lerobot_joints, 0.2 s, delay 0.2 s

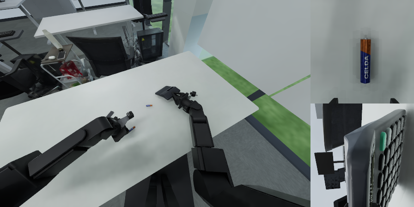R joints 0 -4 -2 -90 -80 -7 42, 561 -84 78, 77 62 -16, -12 -10 -99, 15. L joints -6 -46 -34 125 32 -2 -75, 331 196 56, 18 -19 -97, -75 -66 -1, 38. Torso joints 40. Base. Camera 218 23 545, 50 2 -87, 1 -100 -1
{"right_j1.pos": -0.3, "right_j2.pos": -3.6, "right_j3.pos": -2.4, "right_j4.pos": -90.1, "right_j5.pos": -80.2, "right_j6.pos": -6.7, "right_j7.pos": 42.0, "right_grip.pos": 15, "left_j1.pos": -6.3, "left_j2.pos": -46.0, "left_j3.pos": -33.7, "left_j4.pos": 124.8, "left_j5.pos": 31.9, "left_j6.pos": -1.8, "left_j7.pos": -74.6, "left_grip.pos": 38, "t1.pos": 40.0, "forward.pos": 0.0, "left.pos": 0.0, "turn_left.pos": 0.0}

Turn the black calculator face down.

{"right_j1.pos": 0.2, "right_j2.pos": -3.3, "right_j3.pos": -0.6, "right_j4.pos": -93.1, "right_j5.pos": -75.9, "right_j6.pos": -18.8, "right_j7.pos": 42.9, "right_grip.pos": 33, "left_j1.pos": -6.3, "left_j2.pos": -46.0, "left_j3.pos": -33.7, "left_j4.pos": 124.8, "left_j5.pos": 31.9, "left_j6.pos": -1.8, "left_j7.pos": -74.6, "left_grip.pos": 37, "t1.pos": 40.0, "forward.pos": 0.0, "left.pos": 0.0, "turn_left.pos": 0.0}
